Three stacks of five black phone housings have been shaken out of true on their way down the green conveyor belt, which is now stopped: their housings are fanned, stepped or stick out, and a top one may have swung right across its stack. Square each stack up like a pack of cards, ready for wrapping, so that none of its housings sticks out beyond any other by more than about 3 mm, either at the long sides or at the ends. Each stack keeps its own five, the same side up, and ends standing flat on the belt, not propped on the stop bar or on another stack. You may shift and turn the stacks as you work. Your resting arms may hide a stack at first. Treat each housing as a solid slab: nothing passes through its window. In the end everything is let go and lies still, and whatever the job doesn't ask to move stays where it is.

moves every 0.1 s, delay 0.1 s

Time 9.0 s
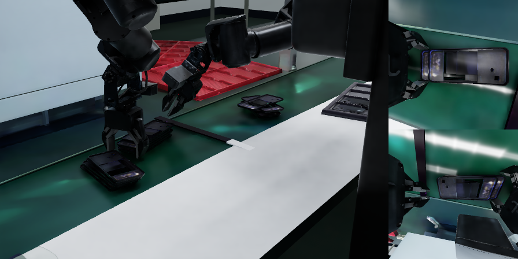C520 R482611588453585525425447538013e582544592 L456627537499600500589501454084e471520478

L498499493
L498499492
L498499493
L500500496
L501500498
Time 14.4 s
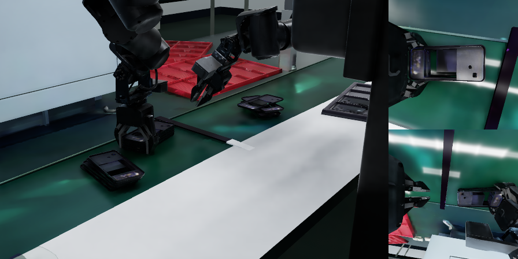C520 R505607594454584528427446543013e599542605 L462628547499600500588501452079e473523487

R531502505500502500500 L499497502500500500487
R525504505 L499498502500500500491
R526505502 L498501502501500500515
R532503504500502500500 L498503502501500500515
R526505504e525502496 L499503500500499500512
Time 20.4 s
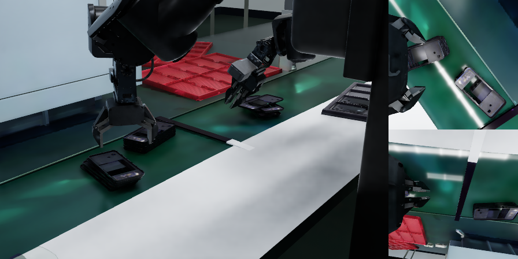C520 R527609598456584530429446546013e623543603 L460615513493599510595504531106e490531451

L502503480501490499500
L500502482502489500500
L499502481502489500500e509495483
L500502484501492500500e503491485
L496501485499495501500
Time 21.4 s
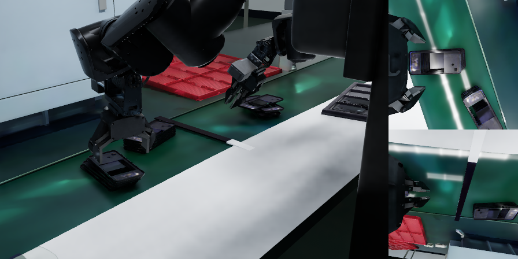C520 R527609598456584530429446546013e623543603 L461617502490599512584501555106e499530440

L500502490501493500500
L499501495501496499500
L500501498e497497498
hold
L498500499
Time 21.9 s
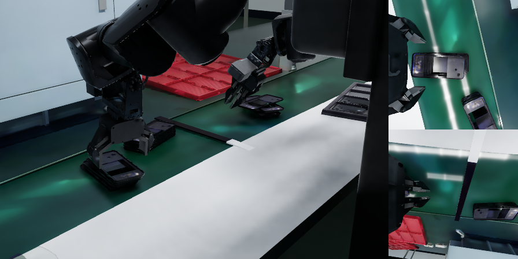C520 R527609598456584530429446546013e623543603 L461617499490599513580500560106e499529438

hold
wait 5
L493506511497501498500
L485513522493501496500
L480515532493501496500
L486508525497501497500e475501532
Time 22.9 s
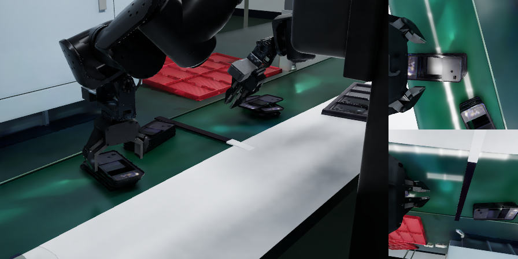C520 R527609598456584530429446546013e623543603 L456622504494600504580502560106e494531447

L493516514497501497500e480496523
L493529502494501497500
L500520504496501498488
L501504505499500500488
L500496502500500500478
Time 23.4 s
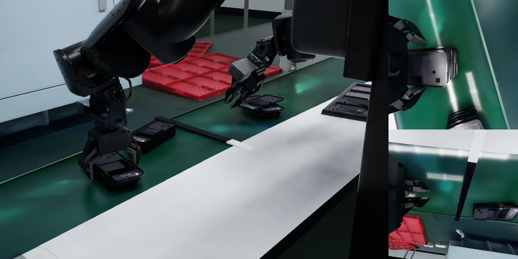C520 R527609598456584530429446546013e623543603 L454629508498600499581502559097e486532458

L501495501500500499484e492491497
L501495501500500500474e491490496
L497497497499501501481
L500499499500509500485
L501500499500517500489
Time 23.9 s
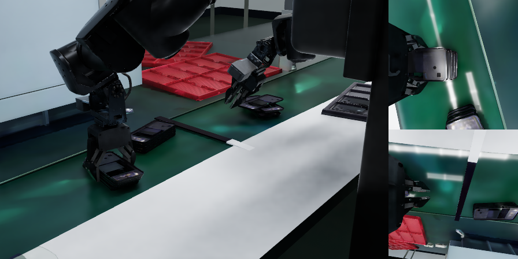C520 R527609598456584530429446546013e623543603 L454627508499600500583501556074e483529457

L503500500500520500489
L503500500500521500489
L503500501500521500490
L504500501499521500490
L508500500499520500490
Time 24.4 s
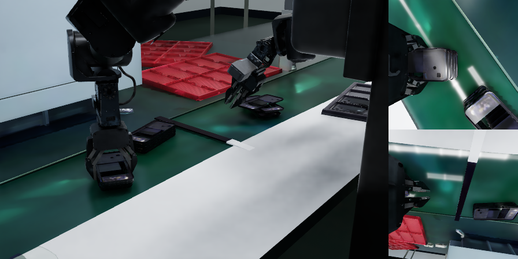C520 R527609598456584530429446546013e623543603 L454627508499600500597501526074e479523456

L511500498500520500490
L513500498500521500490
L514500499499520500490
L518500504500520499490
L521500507500520499490
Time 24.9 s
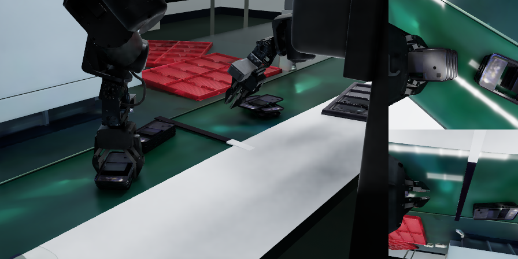C520 R527609598456584530429446546013e623543603 L459627508498600501599502487074e476518455

L526500511500521500490
L529500516500521499490
L531500522500520499490
L529500527500519499490
L522500520500512499490
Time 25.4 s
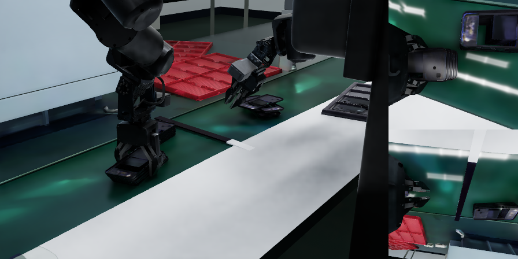C520 R527609598456584530429446546013e623543603 L469627515498600500590502456074e474518458

L521500520501507499490
L524500524500506500490
L523500523500505499490
L525500524501503498490
L525500524
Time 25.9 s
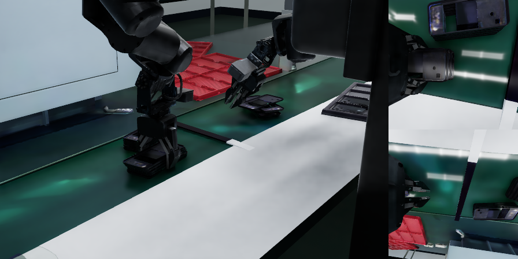C520 R527609598456584530429446546013e623543603 L479627526498600500584501446074e475523468

L522500521
L519501518
L519501518
L520500517
L515500512
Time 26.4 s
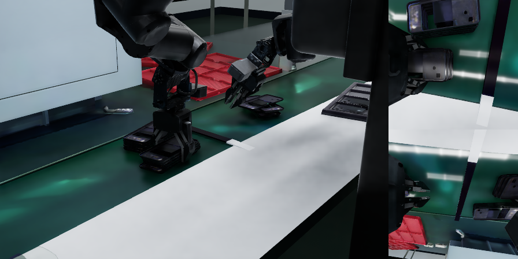C520 R527609598456584530429446546013e623543603 L489627537499600501584501445074e477528476

L508504506500500500517
L505508505500500500517
L512506514500500500516
L519502525500500500506
L525500532
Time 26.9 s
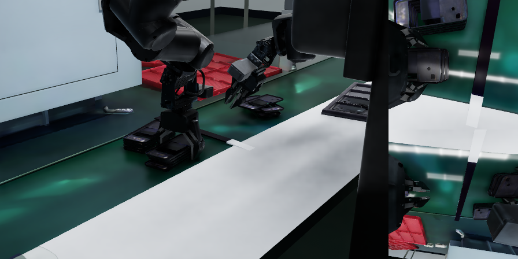C520 R527609598456584530429446546013e623543603 L493629543499600501584501445091e480532482

L516500523
L509497514500500500489
L505496508500499500489
R500500500501499500500 L504495507500500500476
L502496503500500500482
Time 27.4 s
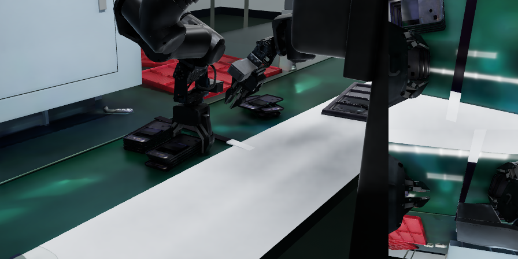C520 R527609598455584530429446546013e623543603 L498628550499600501584501446077e483534489

L497502494500500500516
L493506487500500499519
R495500494 L486505476500500500512
R490501487 L483502470
R487501481 L482501466
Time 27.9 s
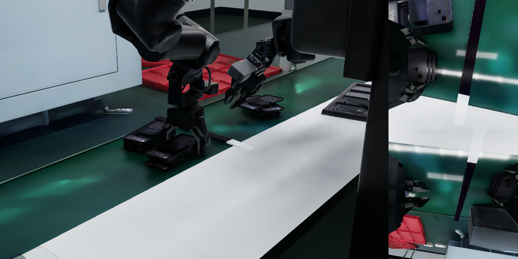C520 R526609595456584530429446546013e621544601 L492629543498600502584502446090e480532483

R490500486 L488500476
R490500486 L488500476
R489501485 L486500473
R487501482 L481500466
R491500487e493507486 L488500476
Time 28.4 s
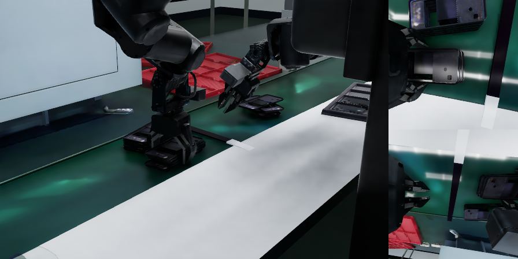C520 R521610588456584530429446546013e614547596 L484629529498600502584502446090e476526472

R488500483e490508481 L495499487499500499491
R486504475 L499497493500501499491
R481504468 L499496496500501500478
R481503469 L500497498500500500482
R487500481 L502498500500500500488
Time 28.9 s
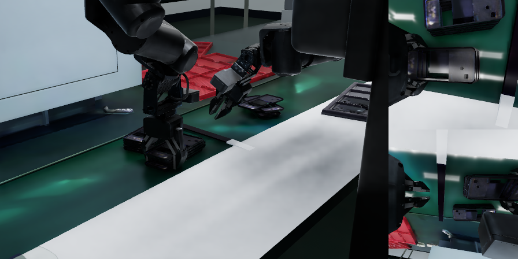C520 R515611578456584530429446546013e608550588 L482628525499600501584501446075e474523467

R489500485 L496500492500500500511
R489501486e492504482 L491501485500500500511
R489500484e493504480 L489502481500500500509
R494502486 L494502485
R496501490 L496501488
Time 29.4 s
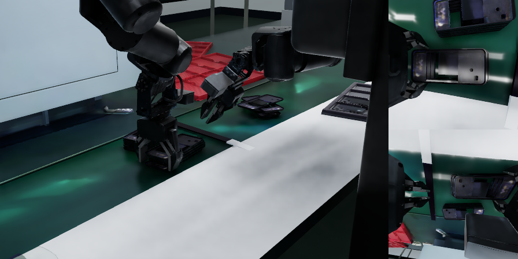C520 R509611570455584530429446545013e602552580 L477628520498600502584502446083e474520462

R496500493 L498499490
R497501494 L498499491
R497501495 L498499493
R498500495 L499499493
R498500495 L498498493
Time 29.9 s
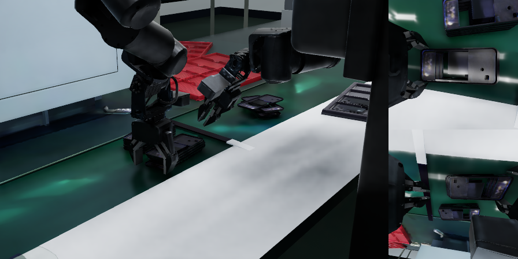C520 R507612567455584530429446545013e600552578 L475627516498600501584502446083e473518459

R498500495 L498499494
R499500497 L500499497
R499500498
hold
hold
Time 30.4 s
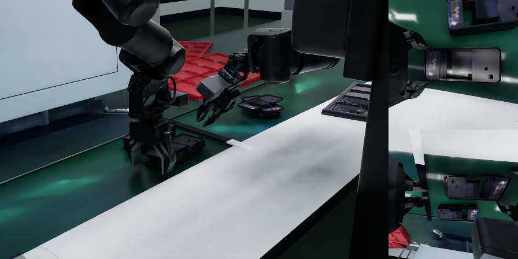C520 R507612566456584530429446545013e600552576 L475627515499600501584502446083e473516458

hold
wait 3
R497513494 L499498498499500500476
R493526489 L498496497499500500476
R496525488 L498496498500500500483
R498516493 L499498499500500500479
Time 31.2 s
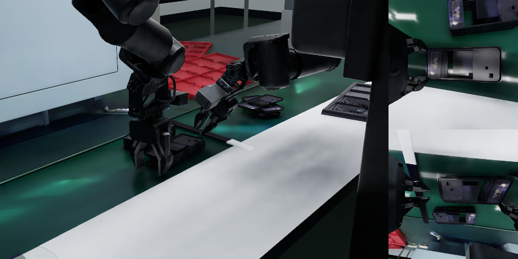C520 R505619563455584531429446545013e599552572 L475625514499600501584501446061e473516458

R499511497 L500499500500500500482
R501507497 L505500508501500500487
R502503496 L508500513
R501501495 L511500516
R500500497 L507500510
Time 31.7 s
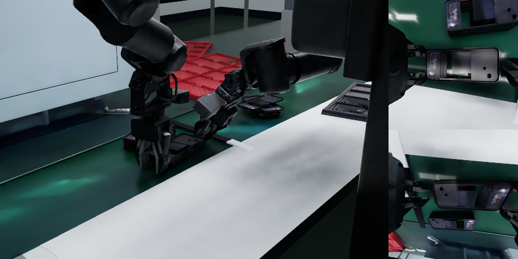C520 R505621562455584530429446545013e598553569 L476625517498600501584502446042e473517459

R500500498e496499504 L506500509
R500500498e496499505 L506500508
R498498500 L507500510
R498498500 L506500510
R499499499 L506500509
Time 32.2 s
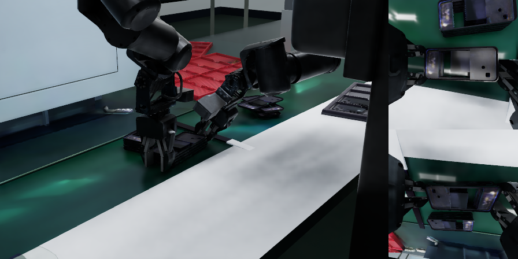C520 R505622561455584530429446545013e597552570 L478625519499600501584502446042e473519462

L506500509
L505500508
R499499498 L504500508
R499499498 L504500508
R499500498 L504499507
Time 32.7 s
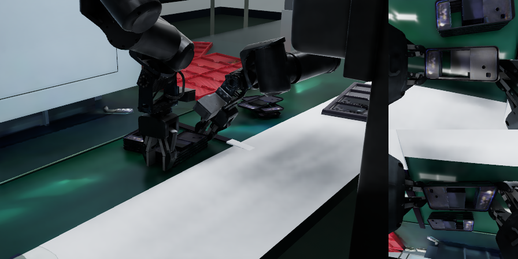C520 R505622561456584531429446545013e597552570 L479625520498600500584501446042e473520463

R499500498 L504499507
L504499507
R499499498 L504499507
L504499507
R499499498 L504499507
R500500503 L502499504
R501501508 L499499501501500499500
R502496512 L497503498501500499529
R504491515 L495506495501500500529
R509483520498501499500 L497508496500499500538
R514478522495501497500 L501510498499500500523
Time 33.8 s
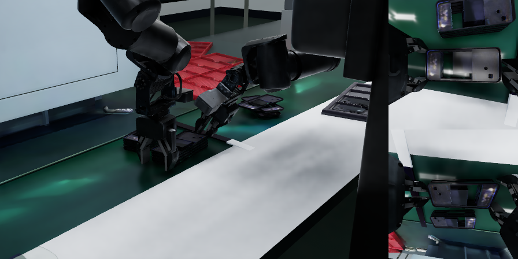C520 R507618564456586527428449547013e600552576 L477627519499600501584502447075e474520463

R517480529495501498500 L511507514500500499515
R517485530496500499500 L519504526500500499505
R515493524497500498500 L517502524
R515495525497501498517 L507500512
R520494528495501497517 L500499502
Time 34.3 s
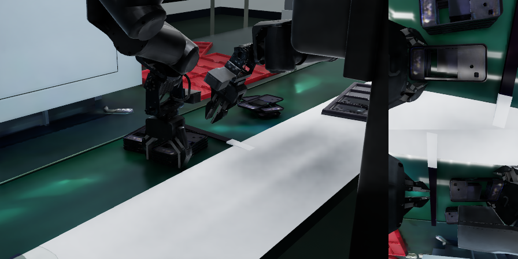C520 R514611574459589519426456550018e608550589 L483629527500600501584501446090e475524468

R524495535495502497530 L499497501500500500488
R524495536495502497521 L499496501501500500488
R525497535496502497531 L499497501501500500479
R525498534496502496521 L500498501500500500485
R526500533496502496531 L501501501500500500513
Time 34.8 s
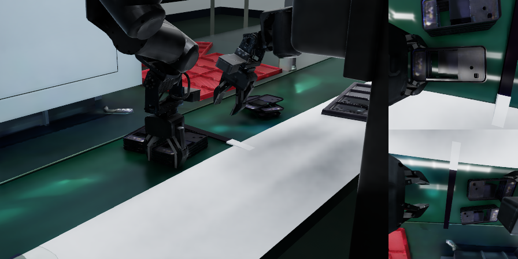C520 R524609588464593511425464555058e618546599 L482628527499600501584501446074e475524469

R525500535497502496521 L501504501500500500515
R522500531498503496529 L510504514500500500515
R518500525498503496519 L518504525500500500506
R516501521498502497512 L524502534
R512501517 L516501524
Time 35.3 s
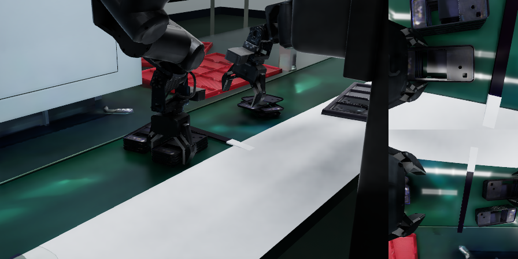C520 R534609601471596505424474559100e626540607 L488629534499600500584501446090e477528476

R513501517500501497500 L516501524
R515501518499501496500 L516501527
R516501523499502496500 L521500534
R511500519500502498500 L514499525
R515501522500502497500 L515499525
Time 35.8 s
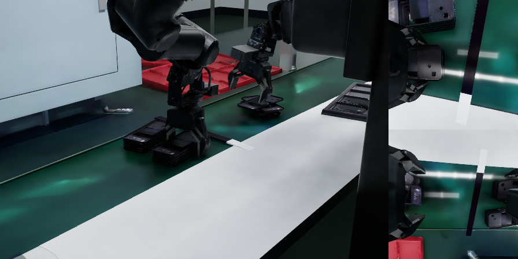C520 R539609608475597504424478561100e630537610 L495629546499600500584501446090e481533487

R521503526499503495500 L517500528
R517502523500503496500 L514499523
R518502523500502495500 L504499509
R522504526498502494500 L498499501
R525504536500503493500 L500497501500499500488
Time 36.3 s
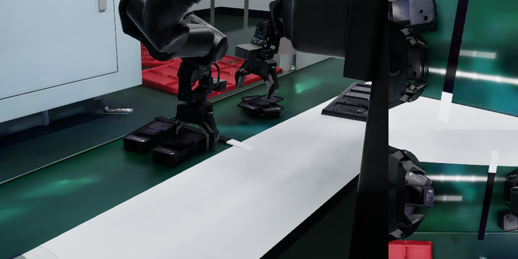C520 R547611618483599501424486563100e634532614 L500629554499600501584501446090e484535495

R525503537500503493500 L500496501500499500488
R525505535500503492500 L500496502501500500479
R524505536501503492500 L500498501501500500485
R518506527501503493500 L500501501500500500513
R514506521500503493500 L500504501500500500515e498497504
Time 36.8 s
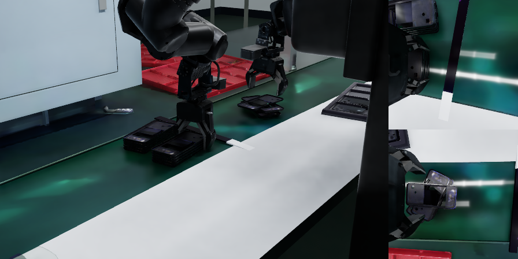C520 R558614633496600501425497566100e635528618 L500628554499600501584502446076e483534493

R507504511500502495500 L493504488500500500515
R502501506 L482502477500500500506
R500500503 L478502468
R502500503 L486501477
R501499503 L487500478
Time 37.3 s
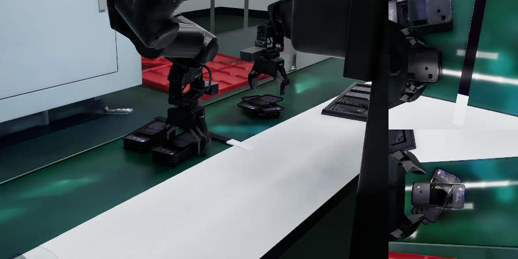C520 R559615635500600500426500567100e633528619 L493629544499600500585501447090e479531485

R502499503 L485500474
R501499503 L479501467
R501500502 L486501477
L486500477
L485499476
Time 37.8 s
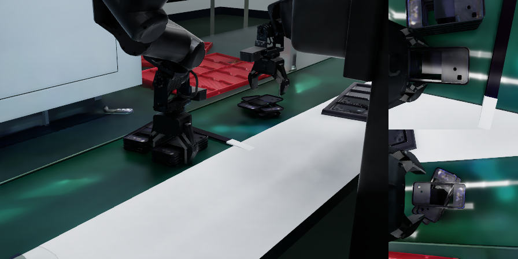C520 R560615635501600501426500567100e633528619 L486629532499600501584501446090e475526475

L486500479
L495499493
L501498501
L501497502501500500488
L500497501501500500488
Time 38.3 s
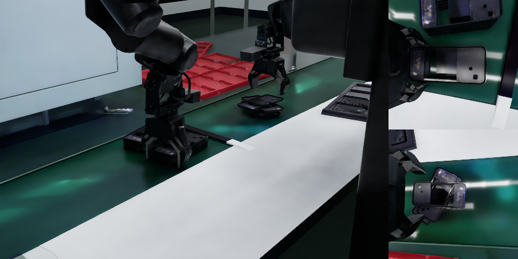C520 R560615635501600501426500568100e633528619 L483628527499600501584501446087e474523470

L500497500500500500479
L500498500500500500485
L500499501500500500513
L500501501500500500515
L500493501500500500524
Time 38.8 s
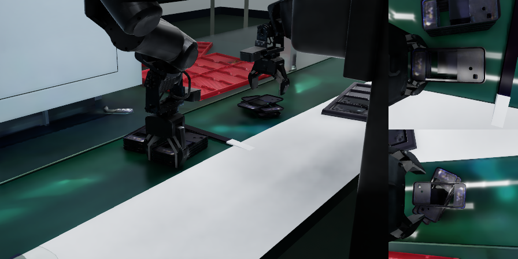C520 R560615635501600501426500568100e633528619 L483628527499600501584501446085e473522469

L501486500500500500515
L500483501501500500509
L499486502
L499489502
L500491502
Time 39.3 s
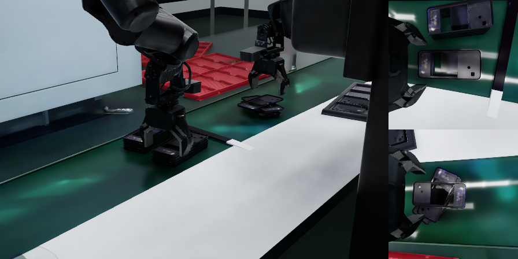C520 R560615635501600501426500568100e633528619 L483621527499600501584501446099e472520468

L499492501
L499492501
L499492501
L500493501e495494503
L499496501e496495503
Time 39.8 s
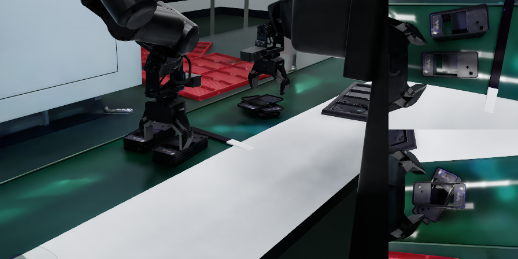C520 R560615635501600501426500568100e633528619 L483618527499600501585501447099e471518468

L497498502
hold
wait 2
R491506491500501500500
R484511484500502501500
R483511480
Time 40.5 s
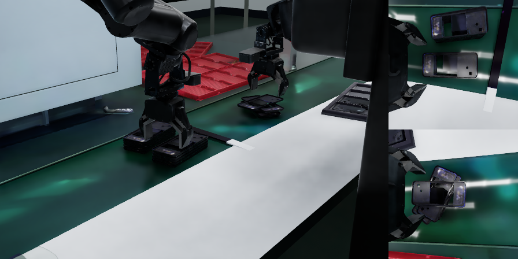C520 R558616634501600502427499569100e632529618 L483617527499600501584502446099e470517468

R489508487499501500488
R491507491500500500488
R494503493500500500480
R497500496499500500486
R498498499499500500481
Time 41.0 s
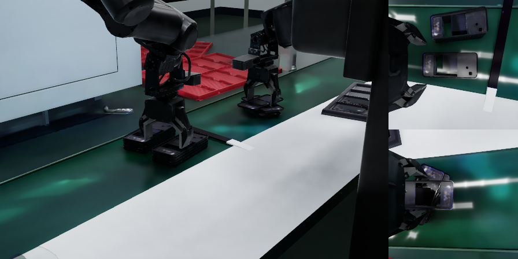C520 R554620629500600501428499570079e628533616 L483617527499600501584502446099e470517468

R498498498499499500488
R499497499500495500493
R499495499500492500494
R500496501500486500494
R500498501500482500494
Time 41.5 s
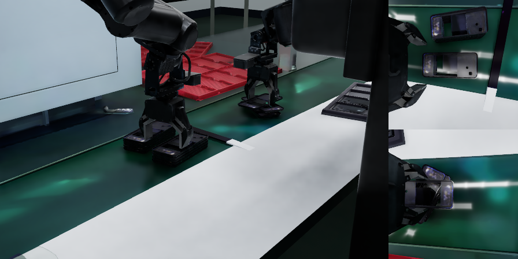C520 R553618629500600501420499561073e629531617 L483617527499600501584502446099e470517468

R501499503500481500504
R501499504500480500500
R501499505500480500500
R501499504501481500500
R500499504501481500500
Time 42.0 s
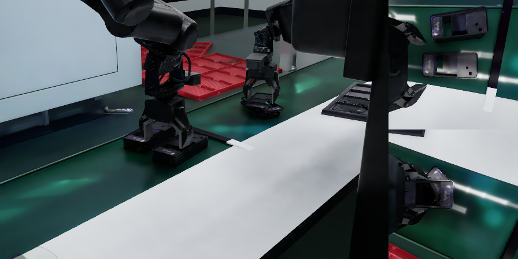C520 R554618630499600501404499529073e630526622 L483617527499600501584502446099e470517468

R500500503500481499500
R500500505500481499500
R500499504501481500500
R500499504501481500500
R500499503500481500500
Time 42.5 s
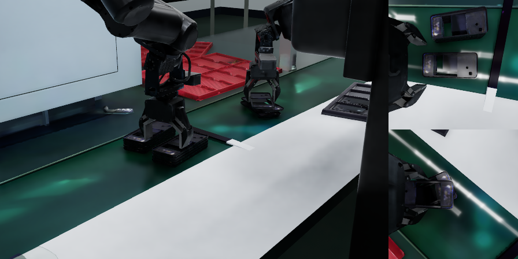C520 R554618631500600501400500494073e628522625 L483617527499600501584502446099e470517468

R500500504500481500500
R500502505500481500500
R500502503500489500509
R498501502500497500500
R498501499500499500518
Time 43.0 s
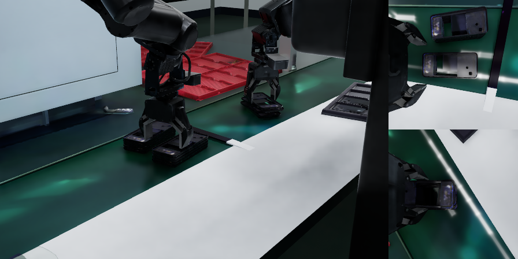C520 R555619633499600501404500471073e626520627 L483617527499600501584502446099e470517468

R499501498500499500518
R499504498500500500528
R499507498500500500518
R500508498500500500511
R500505498
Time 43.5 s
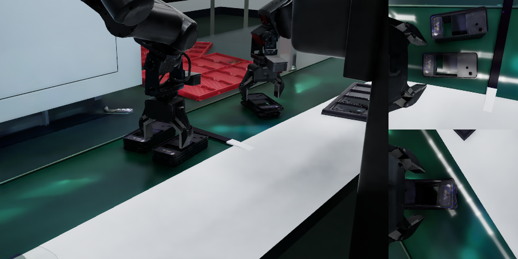C520 R554621633499600501404499471105e625521627 L483617527499600501584502446099e470517468

R501502498
hold
hold
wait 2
R500513497 L501489510502502502464
R499526495 L502478521504504504464
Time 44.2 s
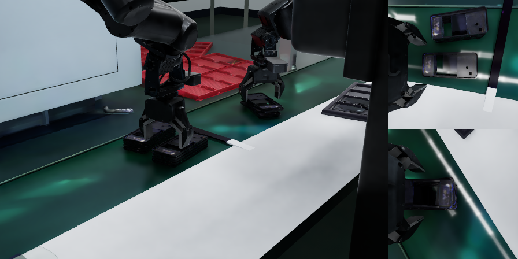C520 R554623633499600501404499471105e624522627 L483616528498600501584502446091e470517469

R500523493 L502481521504504503473
R500508495499499499489 L501490517503503502474
R499499500500500500489 L501496513502503503481
R499495501500500500478 L503498515503503503469
R500494501500500500485 L503499515503503502478
